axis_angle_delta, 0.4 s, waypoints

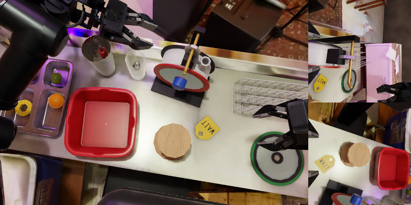R 279 -205 302, -12 48 -87, 97 23 0, 54. L 473 88 285, -2 -91 -42, -100 2 1, 46. Camera 183 25 802, 22 4 -97, 17 -99 0

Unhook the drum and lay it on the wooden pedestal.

right position: 0.0 0.0 0.0; gripper: 5.5
left position: -0.8 -5.7 -2.0; rotation: -0.33 0.02 -0.94 8.8; gripper: 5.3
